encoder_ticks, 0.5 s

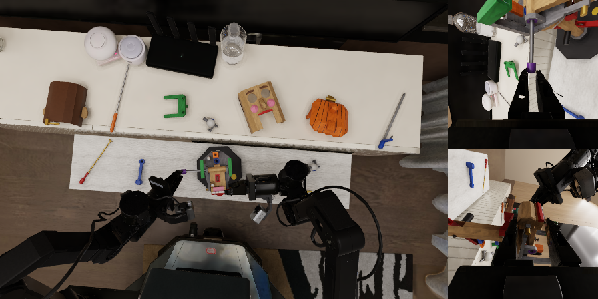R joints 20 125 -45 -80 75 -127, 314 -47 106, -14 99 0, -17 -3 99, 36. L joints -42 98 -29 -57 17 75, 345 89 124, 68 -42 -60, -69 -10 -72, 12. Camera 384 -34 870, 5 1 -100, 8 -100 -1
2278,3468,1535,1139,2902,608,36,1566,3161,1724,1395,2239,2896,12

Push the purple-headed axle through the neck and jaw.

2277,3468,1535,1138,2904,608,0,1542,3178,1689,1417,2260,2886,0
